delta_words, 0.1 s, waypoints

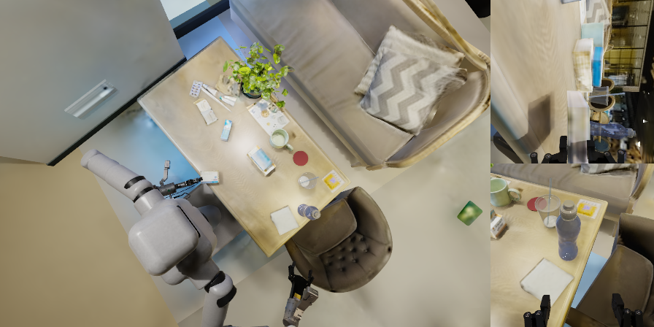R 253 1060 -314, 37 59 72, 89 1 -46, 70. L -234 1300 82, 92 22 31, 21 -98 6, 22. Camera 1366, 1 99 13, 100 -1 0

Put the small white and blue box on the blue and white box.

L right 27 up 32 away 16 tipaway 2 cw 13 tipleft 3 close 5
